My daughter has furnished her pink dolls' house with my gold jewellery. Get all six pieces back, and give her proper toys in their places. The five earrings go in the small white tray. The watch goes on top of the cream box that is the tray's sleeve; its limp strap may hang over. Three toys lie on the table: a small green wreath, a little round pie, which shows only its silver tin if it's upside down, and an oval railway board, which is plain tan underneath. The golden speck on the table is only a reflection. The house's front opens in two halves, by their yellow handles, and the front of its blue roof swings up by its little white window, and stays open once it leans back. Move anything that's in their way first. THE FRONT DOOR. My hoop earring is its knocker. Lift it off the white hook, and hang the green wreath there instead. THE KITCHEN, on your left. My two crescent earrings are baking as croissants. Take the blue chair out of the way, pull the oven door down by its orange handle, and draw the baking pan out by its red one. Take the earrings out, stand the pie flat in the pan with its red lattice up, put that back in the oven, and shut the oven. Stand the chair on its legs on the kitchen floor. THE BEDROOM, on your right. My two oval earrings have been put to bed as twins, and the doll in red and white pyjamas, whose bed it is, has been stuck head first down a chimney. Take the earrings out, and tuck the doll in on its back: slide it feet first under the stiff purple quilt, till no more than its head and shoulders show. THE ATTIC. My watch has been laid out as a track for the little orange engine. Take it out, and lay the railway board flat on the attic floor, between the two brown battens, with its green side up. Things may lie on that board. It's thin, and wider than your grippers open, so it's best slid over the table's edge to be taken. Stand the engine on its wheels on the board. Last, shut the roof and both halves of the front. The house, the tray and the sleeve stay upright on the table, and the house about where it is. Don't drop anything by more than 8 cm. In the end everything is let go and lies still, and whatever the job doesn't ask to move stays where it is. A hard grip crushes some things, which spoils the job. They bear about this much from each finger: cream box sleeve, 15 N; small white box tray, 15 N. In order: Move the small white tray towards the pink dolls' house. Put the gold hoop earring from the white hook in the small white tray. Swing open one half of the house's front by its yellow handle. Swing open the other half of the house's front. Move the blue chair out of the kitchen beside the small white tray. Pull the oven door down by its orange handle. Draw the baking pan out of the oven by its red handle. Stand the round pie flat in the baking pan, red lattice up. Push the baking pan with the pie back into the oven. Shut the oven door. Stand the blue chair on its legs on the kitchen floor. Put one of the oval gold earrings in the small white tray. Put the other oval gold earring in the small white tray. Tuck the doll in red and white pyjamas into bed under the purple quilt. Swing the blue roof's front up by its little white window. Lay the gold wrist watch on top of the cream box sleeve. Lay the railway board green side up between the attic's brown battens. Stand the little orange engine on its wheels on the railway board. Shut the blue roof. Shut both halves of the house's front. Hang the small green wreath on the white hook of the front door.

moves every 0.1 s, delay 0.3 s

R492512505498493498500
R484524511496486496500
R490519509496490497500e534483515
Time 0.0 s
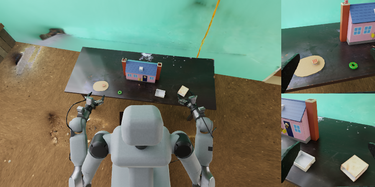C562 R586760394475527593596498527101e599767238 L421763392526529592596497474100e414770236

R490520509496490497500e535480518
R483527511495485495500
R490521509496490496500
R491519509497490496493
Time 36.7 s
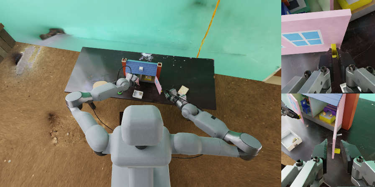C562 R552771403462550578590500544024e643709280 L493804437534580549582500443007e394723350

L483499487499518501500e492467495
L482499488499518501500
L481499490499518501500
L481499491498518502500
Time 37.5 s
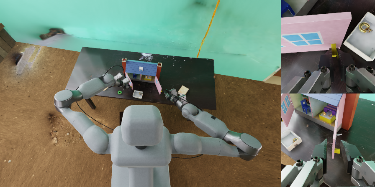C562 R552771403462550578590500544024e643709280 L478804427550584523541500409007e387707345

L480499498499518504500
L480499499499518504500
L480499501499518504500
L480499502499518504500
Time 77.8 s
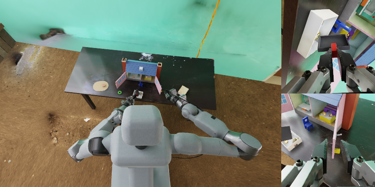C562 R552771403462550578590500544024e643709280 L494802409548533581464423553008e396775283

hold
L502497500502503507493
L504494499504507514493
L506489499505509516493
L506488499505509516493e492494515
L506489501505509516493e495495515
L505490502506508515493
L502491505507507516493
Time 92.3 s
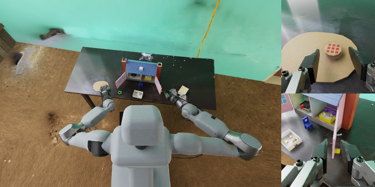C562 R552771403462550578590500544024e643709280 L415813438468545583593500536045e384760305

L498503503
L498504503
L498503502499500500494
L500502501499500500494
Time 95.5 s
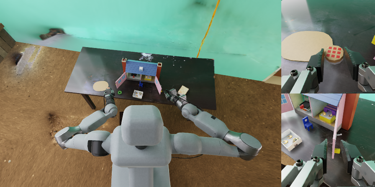C562 R552771403462550578590500544024e643709280 L432801422478545586597500525030e380757299

L539488497502508499500
L538490506501508499500
L537492515501508499500e515518511
L536491519502507499500e518519513
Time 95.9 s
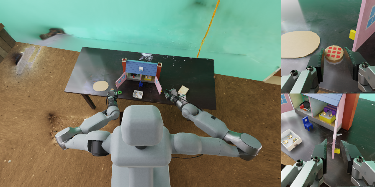C562 R552771403462550578590500544024e643709280 L444799419486546588599501516030e382759300

L530493523502506499500
L529494527502506499500
L527495528501506500500
L517496518501504500500
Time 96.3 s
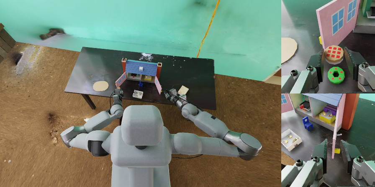C562 R552771403462550578590500544024e643709280 L458798426495545589600500506030e387764305

L516495520501503500500
L522497525501504500500
L526495530502506499500e519510520
L514497519501504500500e512507510
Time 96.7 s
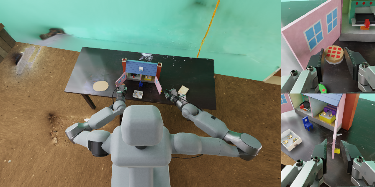C562 R552771403462550578590500544024e643709280 L464798432499546589600501501030e392767311

L512496520501502500500
L520495527502504499500
L526494531502505499500
L514497519501503500500
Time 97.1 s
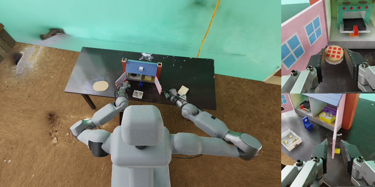C562 R552771403462550578590500544024e643709280 L472798441504546589600501495030e397769317

L515496520501503500500
L519498527501504500500
L521496529501504500500
L512498527
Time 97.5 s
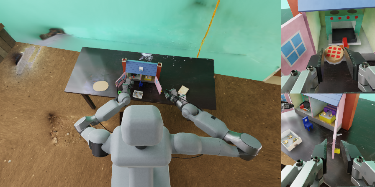C562 R552771403462550578590500544024e643709280 L481797451510545589599500489030e404770325

L507498524
L504499520
L503498513
L503500510
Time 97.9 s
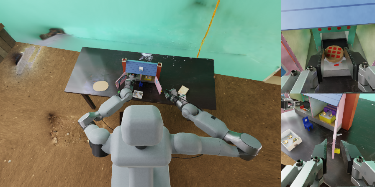C562 R552771403462550578590500544024e643709280 L485797459512545588599500486030e408770330

L504502509
L504502508
L503503507
L503503507
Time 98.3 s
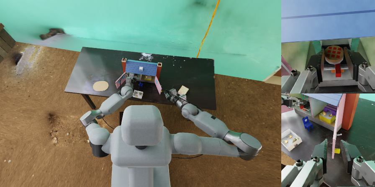C562 R552771403462550578590500544024e643709280 L486799464512545589599500486030e411769333

L504501508
L504499505
L503499502
L503500501
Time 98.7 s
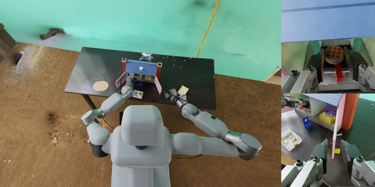C562 R552771403462550578590500544024e643709280 L486801466512545589599500487030e412769334

L503500501501501500514
L503500500501501500509
L502499500501501500506
L502498501
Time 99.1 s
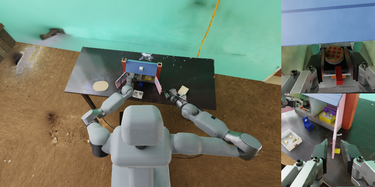C562 R552771403462550578590500544024e643709280 L486801467512545589599500486033e412769335

L502498501
L502498500
L502499500
hold
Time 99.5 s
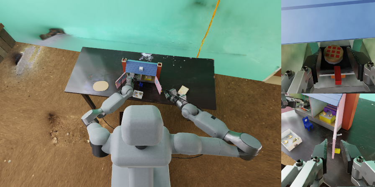C562 R552771403462550578590500544024e643709280 L487801467513544589599500486039e412769334

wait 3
L500498493502500499500
L499497487504500499500
L497500484504500500500
L497501488
L498503491502500500500
L497503494503500500500
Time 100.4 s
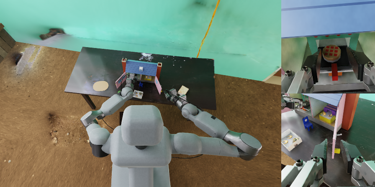C562 R552771403462550578590500544024e643709280 L487800463514539591599500485039e410770332

L498506492502500500500
L498505493502500500500
L498505493502500500500
L497505495
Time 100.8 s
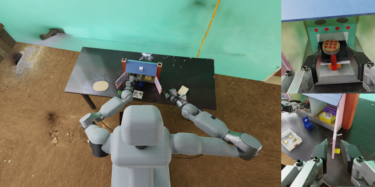C562 R552771403462550578590500544024e643709280 L486801460514536592599500485039e409771329

L499504497
L499502500
L499502500500500500494
L499502500500500500494
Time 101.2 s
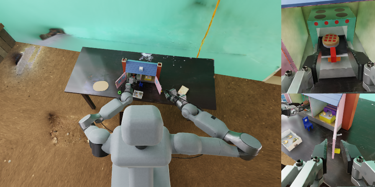C562 R552771403462550578590500544024e643709280 L486802458514534593599500485039e408772327

L499501500500500500488
L498501500500500500488
L498501500500500500488
L498501500500499500488
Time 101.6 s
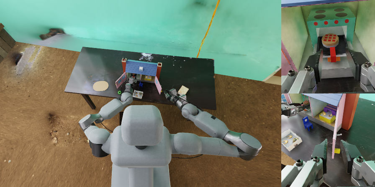C562 R552771403462550578590500544024e643709280 L486802458515534593599500485029e408772327

L499501500500499500488
L500500500500500500490
L500499500500500500492
L500499500500500500494
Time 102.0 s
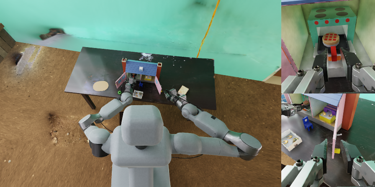C562 R552771403462550578590500544024e643709280 L486802458514534593599500485015e408772327

L500499500500500500495
L500500500500500500495
L499500500500500500495
L499500500500500500504
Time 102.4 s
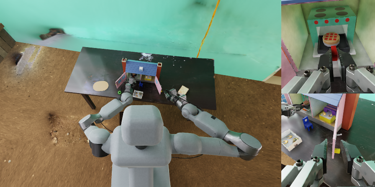C562 R552771403462550578590500544024e643709280 L486802458514534593599500485008e408772327

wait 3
L501499503
L501498506
L501498507
L501498508
L502498509
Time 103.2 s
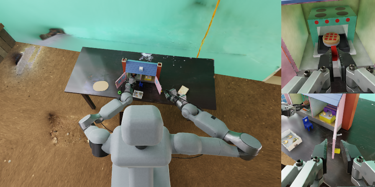C562 R552771403462550578590500544024e643709280 L486802459514534593599500485008e408772327

L501498508
L501498508
L501498508
L501498508
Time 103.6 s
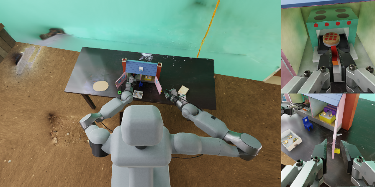C562 R552771403462550578590500544024e643709280 L487802462514534593599500485008e409772329

L501498508
L501498509
L502499508
L501499508
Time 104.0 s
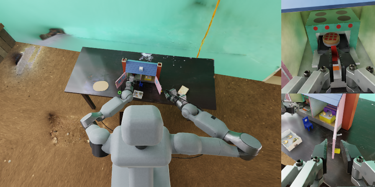C562 R552771403462550578590500544024e643709280 L487802464514534593599500485008e411771330

L501499508
L501499508
L501499508
L501499508
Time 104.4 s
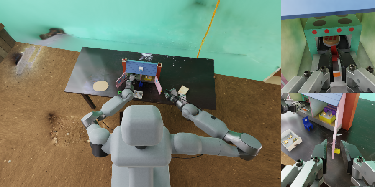C562 R552771403462550578590500544024e643709280 L487802467514534593599500485008e412771332

L501499508
L501499508
L501499508
L501499508
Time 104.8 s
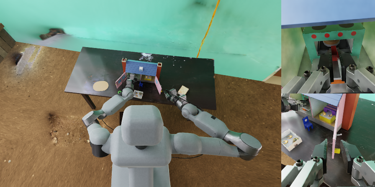C562 R552771403462550578590500544024e643709280 L488802470514534593599500485008e414771334

L501499505500500500514
L500499502500500500511
L500499501500500500508
hold
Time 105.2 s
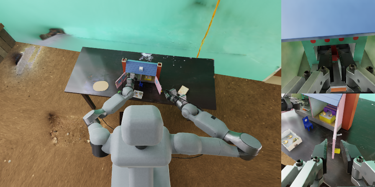C562 R552771403462550578590500544024e643709280 L488802472514534593599500485013e415770335

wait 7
L499500485501501500500
L497500470502501500500
L496503469
L500506468504503499518
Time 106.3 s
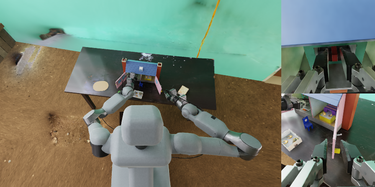C562 R552771403462550578590500544024e643709280 L488801470515534593599500484018e413771333

L499504465507505499518
L497512470504504500512
L500517488e500508486
L502522501e510510495
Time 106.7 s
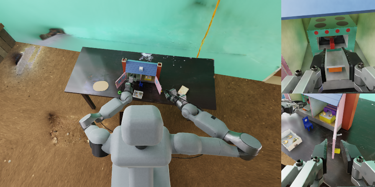C562 R552771403462550578590500544024e643709280 L486801458518527595598500481033e408772326

L500518510
L500509516
L500494511
L499486504
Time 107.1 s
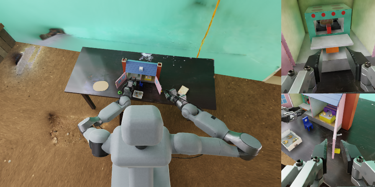C562 R552771403462550578590500544024e643709280 L486808457520526594598500479035e407774322

L499483501
L499481503
L499482507
L499483510
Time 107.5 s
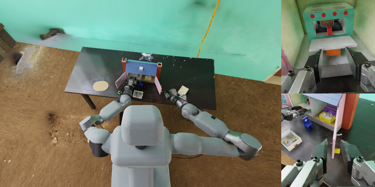C562 R552771403462550578590500544024e643709280 L487804460520526594598500479035e408773325

L500485513e506501506
L501487514e508502507
L501492511
L500496508
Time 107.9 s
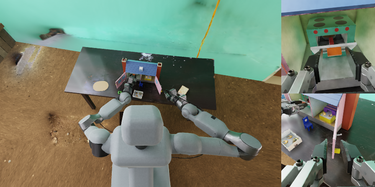C562 R552771403462550578590500544024e643709280 L487799463520526594598500479035e408772326

L500499504
hold
hold
hold
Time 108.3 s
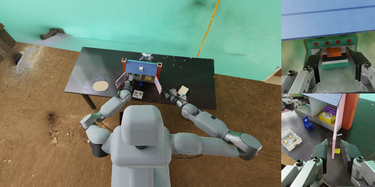C562 R552771403462550578590500544024e643709280 L488797466520526595598500480035e410773328

L498498486
L497497471
L497500461
L500501473
L510499476500502500510
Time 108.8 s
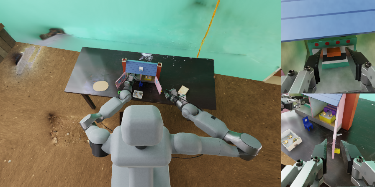C562 R552771403462550578590500544024e643709280 L486796462519525595598500480035e408773326

L517496472500502501510
L520498468499503501507e500508484
L522506470499503500500e503510483
L520515472500502499500
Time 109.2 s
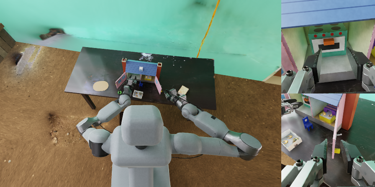C562 R552771403462550578590500544024e643709280 L489794451520525595598500479043e404774319

L521518473500503499500
L515516480
L510514486
L509515489500501500500
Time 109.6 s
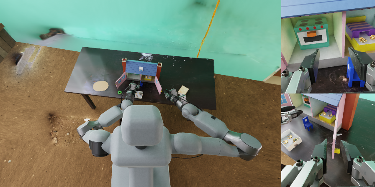C562 R552771403462550578590500544024e643709280 L496798440524525594597500475045e405776314

L508518489
L506515490
L506512492499501500500
L505511493
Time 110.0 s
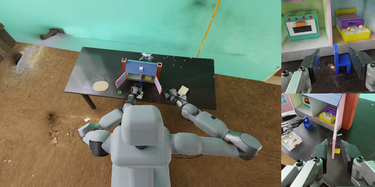C562 R552771403462550578590500544024e643709280 L499802436526525593596500474045e406778312

L504509494e503504493
L504509493
L503509494500501500500
L502508495
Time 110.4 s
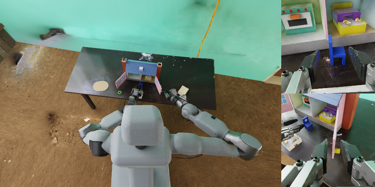C562 R552771403462550578590500544024e643709280 L501806434526526593596500473045e407779311

L502507496
L501505497
L501502498
L501502498
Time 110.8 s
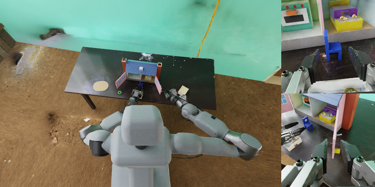C562 R552771403462550578590500544024e643709280 L502808432527526593596500472045e407780310

L501502498
L501502498
hold
hold
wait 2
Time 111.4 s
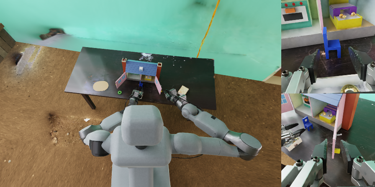C562 R552771403462550578590500544024e643709280 L502809432527526593596500472045e408780310

L501502508500502500500
L502504514
L500502517500501500500
L502500514
L500499513
L501499511
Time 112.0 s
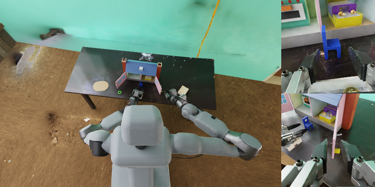C562 R552771403462550578590500544024e643709280 L504811435530526592595500469045e408780311

L500499510
L500499510
L500498508
L500498507
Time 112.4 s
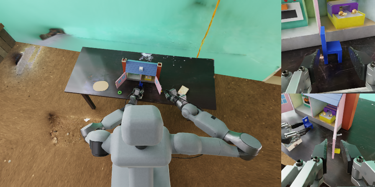C562 R552771403462550578590500544024e643709280 L504812438530526592595500469045e410780314

L500499507
L500499505500500500494
L499499503500500500494
L498499502500500500488
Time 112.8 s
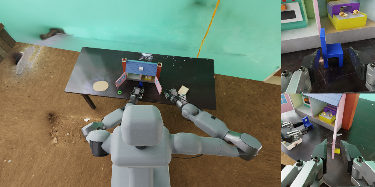C562 R552771403462550578590500544024e643709280 L505812441530526592595500469045e411780315

L498499502500500500488
L497499503500500500488
L497499503500500500490
L497499502500499501493
